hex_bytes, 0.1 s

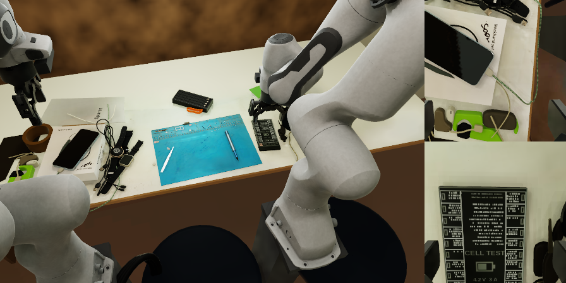R 203 798 775, 3 100 0, 99 -3 10, 85. L -437 546 561, -1 100 -5, 25 -5 -97, 85. Camera 849, 0 76 64, 100 0 0

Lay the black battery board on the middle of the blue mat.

800800800800800800018800800800800800800003
